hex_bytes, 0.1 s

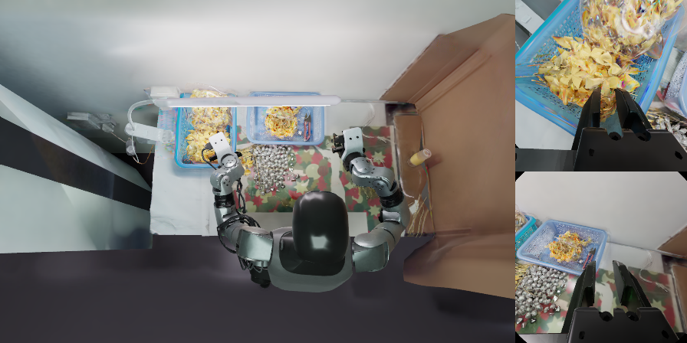R 254 946 331, -19 51 84, 98 1 22, 22. L -128 1058 322, -32 72 61, 89 1 46, 19. Camera 1129, 0 98 22, 100 0 0

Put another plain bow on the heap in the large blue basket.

800800800800800800BC7800800800800800800D37
